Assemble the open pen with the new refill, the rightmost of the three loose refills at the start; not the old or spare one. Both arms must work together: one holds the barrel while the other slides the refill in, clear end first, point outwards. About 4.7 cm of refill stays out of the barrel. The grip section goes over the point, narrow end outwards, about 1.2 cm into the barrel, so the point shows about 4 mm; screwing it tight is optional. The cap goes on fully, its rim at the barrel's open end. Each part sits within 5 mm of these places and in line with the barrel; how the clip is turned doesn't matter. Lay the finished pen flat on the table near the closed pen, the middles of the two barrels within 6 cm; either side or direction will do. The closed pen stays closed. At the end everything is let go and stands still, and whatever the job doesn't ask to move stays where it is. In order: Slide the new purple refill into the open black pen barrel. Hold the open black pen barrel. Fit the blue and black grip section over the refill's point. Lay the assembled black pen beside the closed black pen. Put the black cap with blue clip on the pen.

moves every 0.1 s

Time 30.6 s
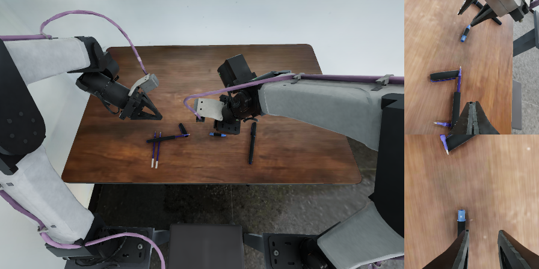C564 R509630318466591522512480597026 L468614316577561482518451415000

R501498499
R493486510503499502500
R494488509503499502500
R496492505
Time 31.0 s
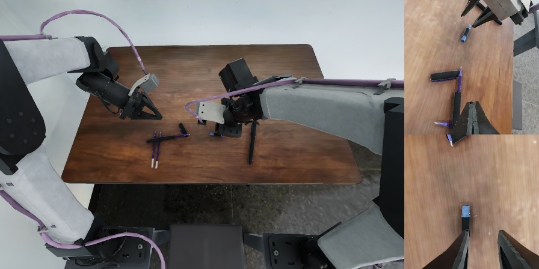C564 R509630319466591524512479597026 L468614316577561482518452414000

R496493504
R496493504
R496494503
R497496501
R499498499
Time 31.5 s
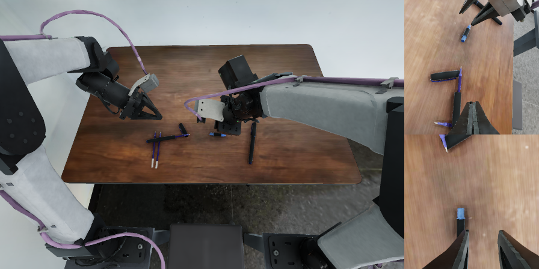C564 R509629320466591525512478597026 L468614316577561482518452414000

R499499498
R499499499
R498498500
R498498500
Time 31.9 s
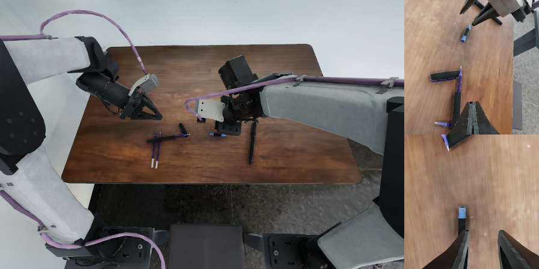C564 R509629320466591524512478597026 L468614316577561482518452414000

R497499497495500506500 L501509496506502503529
R495501492489499511500 L503518494513503505529
R495503490485499515500 L504525491519504508520
R495507490482499516500 L504525495525505509500
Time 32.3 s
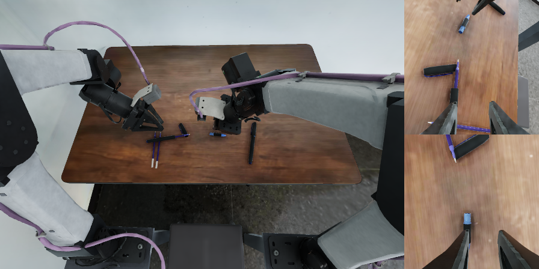C564 R507628319457589517512487598026 L469619311574565485518459411028

R496507490485499512500 L503517504521504507500
R496505491490499508500 L501517509521503507500
R497502492495499504500 L501517511520502507500
R498501495497500503500 L502518505518503507500
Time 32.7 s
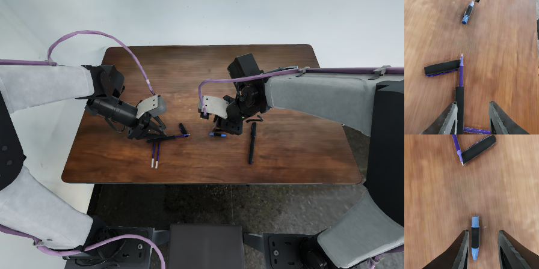C564 R507629317451586509513497599026 L470625310570572494517475405028

R499502496497500502500 L501511507515502505500
R500502497 L500508510514502504500
R501503497 L499508509512501504500
R501503498 L500509507512502504500
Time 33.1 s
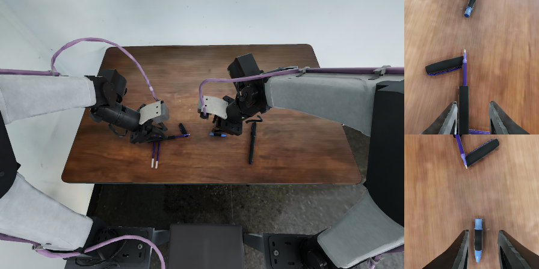C564 R506629317449586508512498599026 L470628310567574500516486402028

R501503498 L501509506512502504500
R501503499 L501508506512502504500
R501502499 L501508506512502504500
R501502499 L500504507510501503500
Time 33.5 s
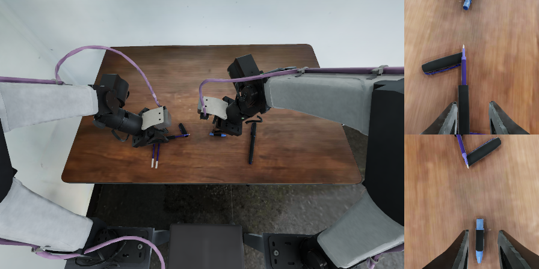C564 R506629316449586507512499599026 L470632309565576504515493401028

L500502508508501502500
L500499508506501502500
L501499507504501501500
L501499505504501501500
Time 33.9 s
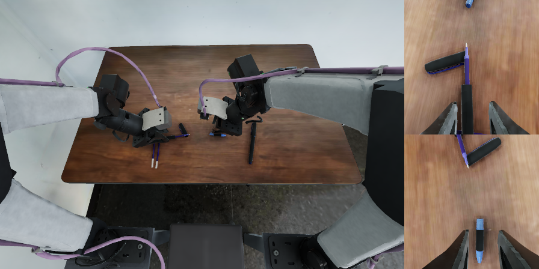C564 R506629316449586507512499599026 L470632310564577506515496401028

L501499505503501501500
L501499504503501501500
L500499503
L500498503
